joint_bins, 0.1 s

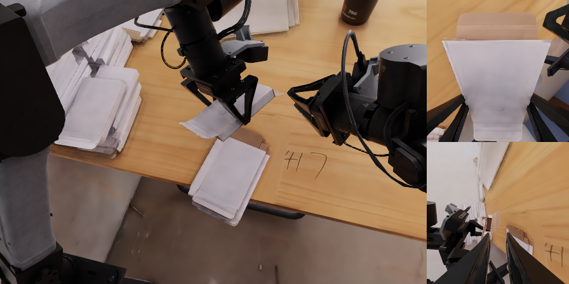R joints 28 95 46 18 -24 67, 360 -41 124, 50 73 -47, -13 -47 -87, 28. L joints -26 123 109 -81 25 10, 326 76 114, -27 -34 -90, -50 -75 43, 86. Camera 40 -10 558, 43 19 -88, 23 -97 -10

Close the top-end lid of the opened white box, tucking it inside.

129 134 127 138 127 128 70 128 128 128 128 128 128 217
